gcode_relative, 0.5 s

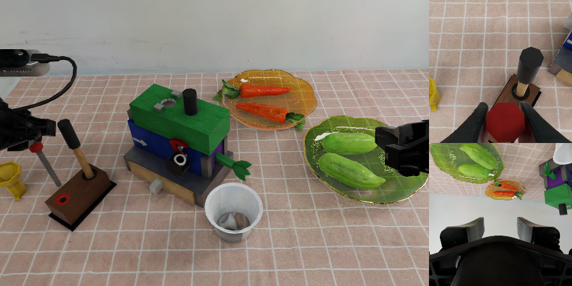R 276 -204 272, 84 13 -53, -16 99 0, 51. L 345 304 220, 64 3 -77, 1 -100 -3, 19. Camera 13 19 529, 70 1 -71, -1 -100 -3

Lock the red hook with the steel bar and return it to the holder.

T1 G91 G1 X0.0 Y0.0 Z0.0 A0.0 B0.0 C0.0 S52.3
T2 G91 G1 X-1.8 Y4.5 Z-15.9 A-0.7 B-0.2 C1.2 S0.0
